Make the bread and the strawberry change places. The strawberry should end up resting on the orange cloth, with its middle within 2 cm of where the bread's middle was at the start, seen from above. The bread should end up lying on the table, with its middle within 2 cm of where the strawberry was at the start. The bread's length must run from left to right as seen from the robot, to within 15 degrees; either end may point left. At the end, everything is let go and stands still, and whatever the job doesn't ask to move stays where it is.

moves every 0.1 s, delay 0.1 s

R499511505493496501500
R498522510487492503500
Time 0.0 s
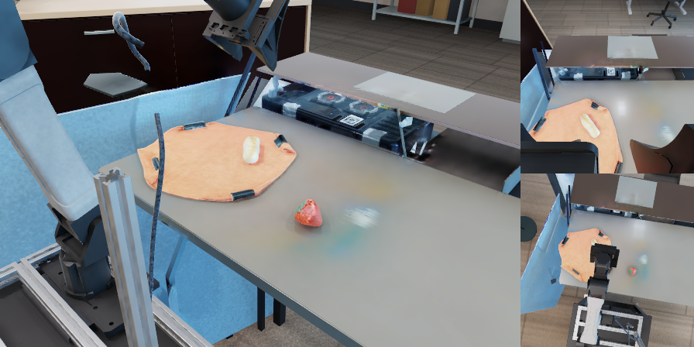C530 R499558436552567553570502429074

R498538517476485506500
R495554519466479510500
R493561516460474513500
R490561511459471514500
R488558507461468516500
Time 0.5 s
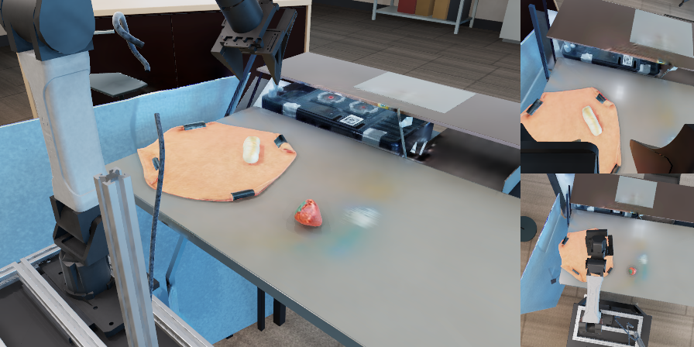C530 R500572448535584541584491447074

R486555505463465518500
R486550504468468518500
R484547502473471518500
R484531495481480514500
R485516491488488510500
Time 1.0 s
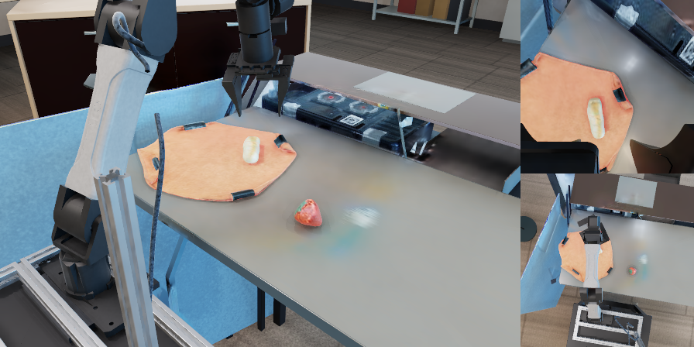C530 R499594456508599513599494486074

R488505490493493506500
R491502493496496504500
R493503496497497503500
R493503497497498503500
R494503497498498503500
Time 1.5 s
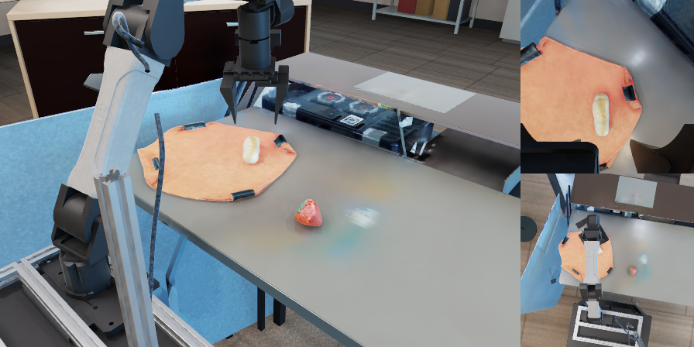C530 R497594454504600509600497491074

R495503499498499502500
R498503500
R499503500
R501503500
R501503501
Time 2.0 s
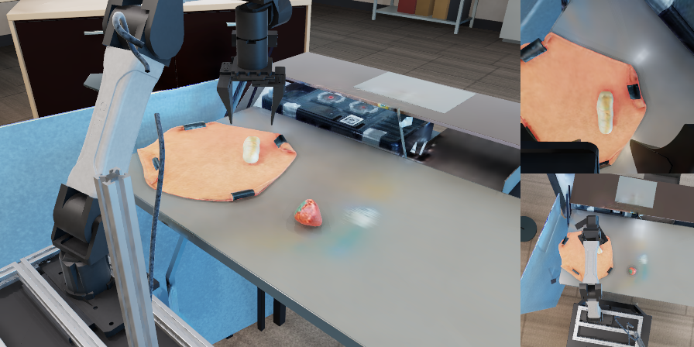C530 R496594454502600507600498492074

R501503501
R501502501
hold
hold
hold
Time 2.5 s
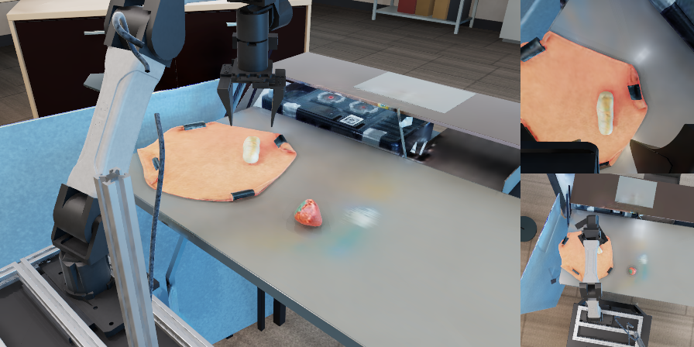C530 R496595454502600507600499492074

R500511505
R500523510
R499533511
R498540509499500501500
R499537506
R501530505
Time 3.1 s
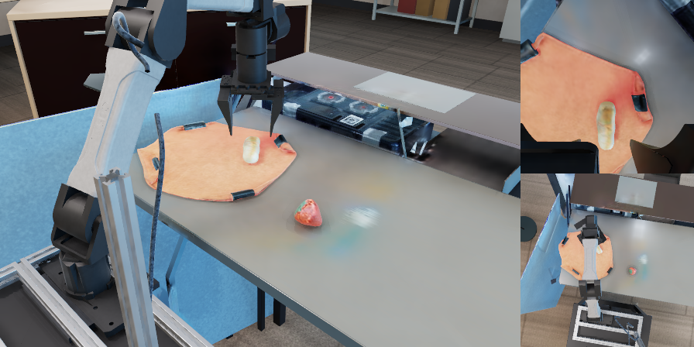C530 R495603456502600507600499493074

R501521504
R500516503
R500512501
R498509500
R497508498
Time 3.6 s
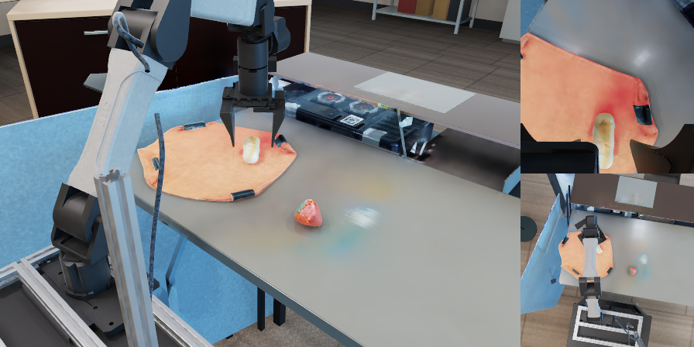C530 R496608458503600508600498493074

R497508497
R497508497
R496507496
R497506497
R498504498
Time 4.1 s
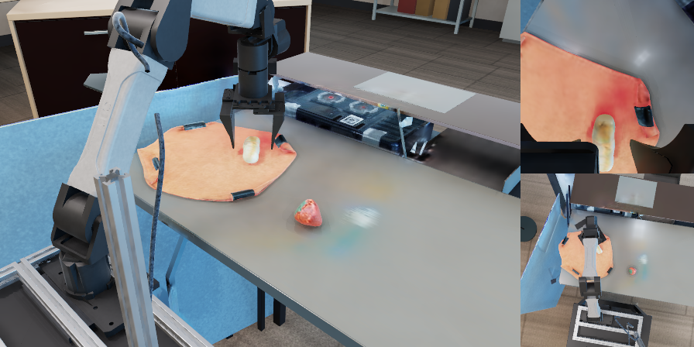C530 R496610458502600508600498493074

hold
hold
hold
hold
hold
R500500500500500500460
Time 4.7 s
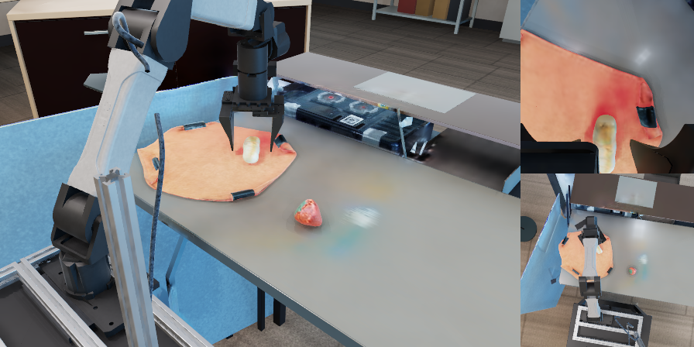C530 R495611457502600507600498492074

R500499500500500500460
R500499500500500500460
R500499500500500500461
R500500500500500500478
R500500500500500500480
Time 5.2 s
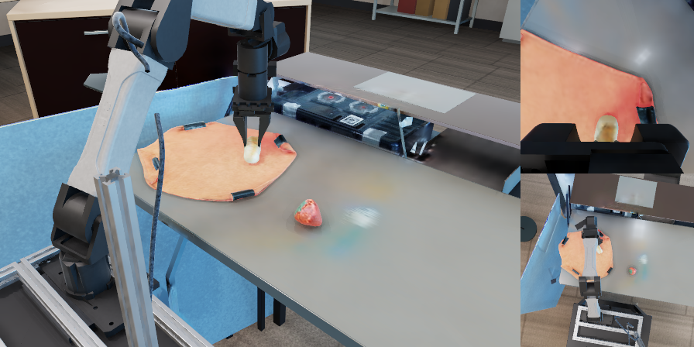C530 R495611457502600507600499492020

R500499500500500500480
R500499500500500500480
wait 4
R500492500
R500484500
R505472493500496500490
R510462488501493499490
R522467469501486500490
R532474451500480500490
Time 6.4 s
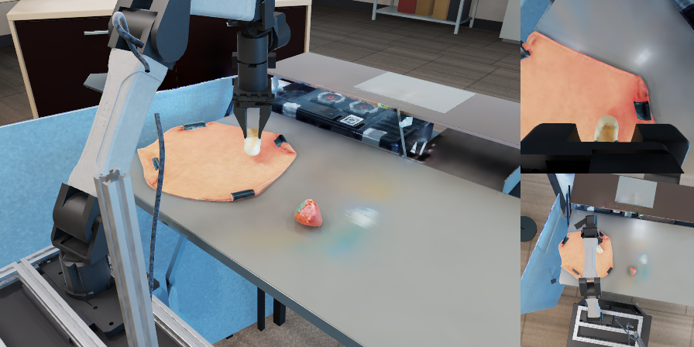C530 R496605457501600507600499496020

R542479437501475499490
R544482432501471498490
R542487437502469498490
R540491443503467498490
R531504458503472498490
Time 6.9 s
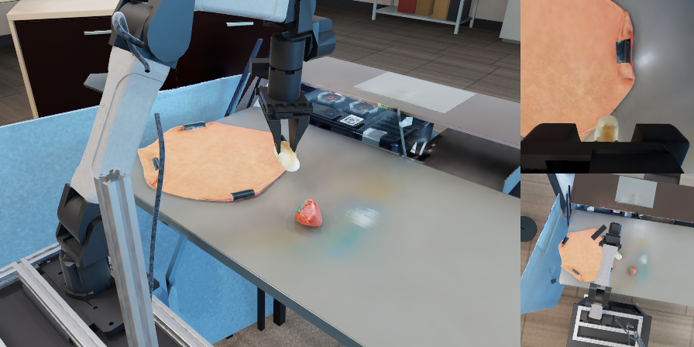C530 R512602433497600506598502519020

R522515471503476498490
R513518487503483497490
R509515500504488496490
R510506505505492494490
R510501506505495494490
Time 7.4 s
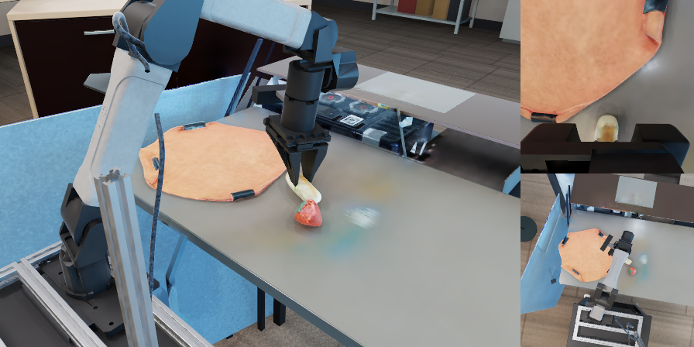C530 R516611422493600504592505538020

R508498504504497495490
R507496504504498496490
R506495503504498496540
R506495503503498496540
R505495502503498496539
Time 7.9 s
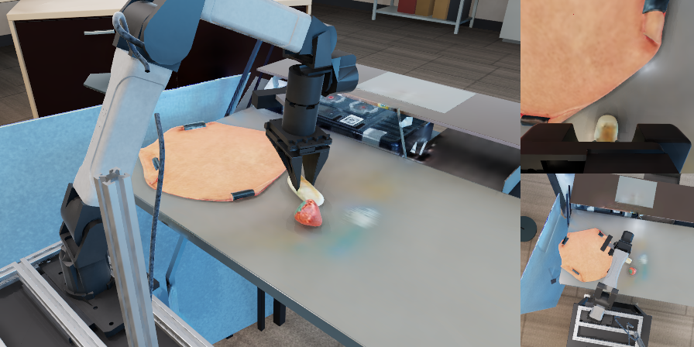C530 R518612423494600506592503540045

R504494501503498497517
R503494501502498497500
R503493500502499497500
R503493500502499498500
R502495500
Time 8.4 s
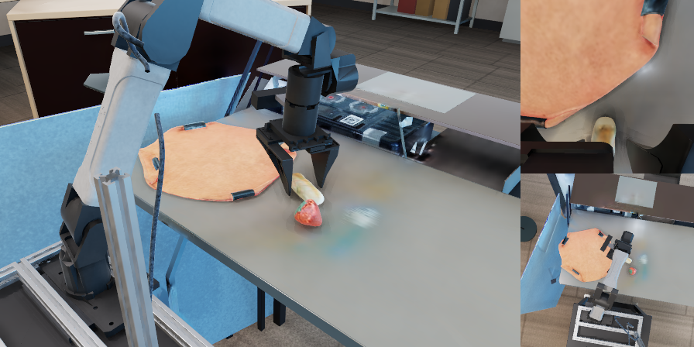C530 R518612423496600507591501541062

R501497500
hold
hold
R501487499500501500505
R501475498500501500505
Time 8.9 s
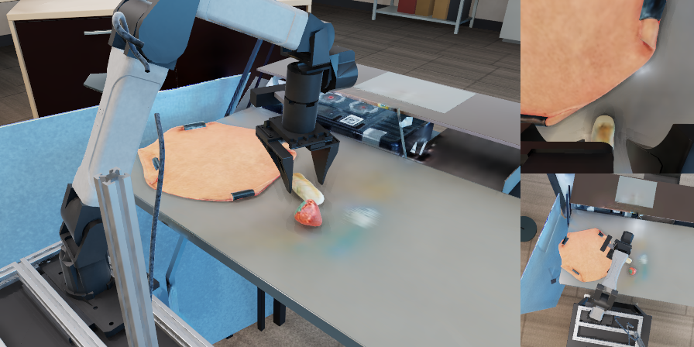C530 R518611423497600508591500542064

R502458486500495500510
R503445475500489499506
R499456452499481500500
R494473436498475501500
R491492437497475503500
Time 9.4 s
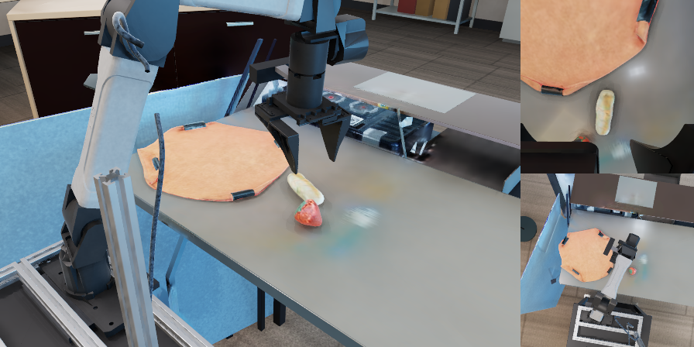C530 R521594413501599511585494552074

R490505446496477505500
R494508472497482504500
R497507490498487503500
R498503499498491501500
R498502499498495501500
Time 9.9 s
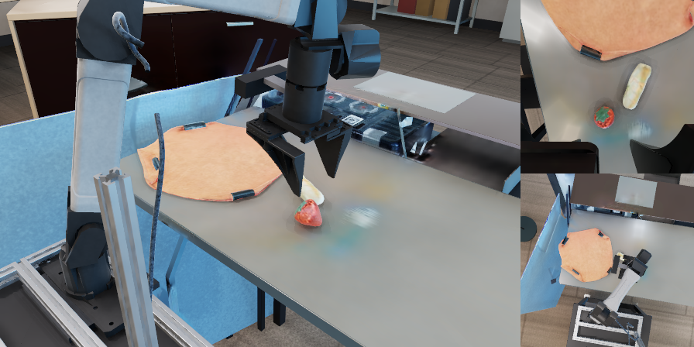C530 R518595399495599509575497566074

R497502499498497501500
R497502499
R497502499
R497501499
R498501498
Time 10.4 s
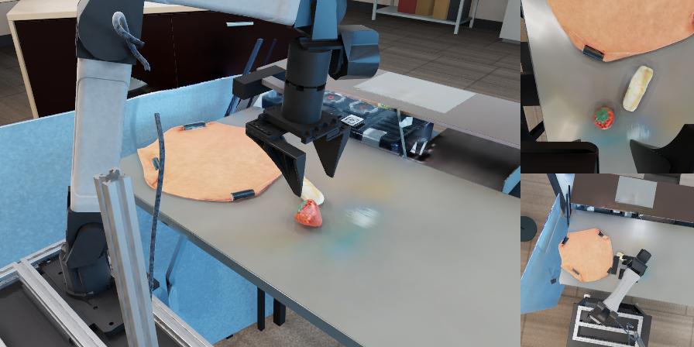C530 R518595399495599509573498568074

R499501498
hold
hold
hold
R496516502500503500500
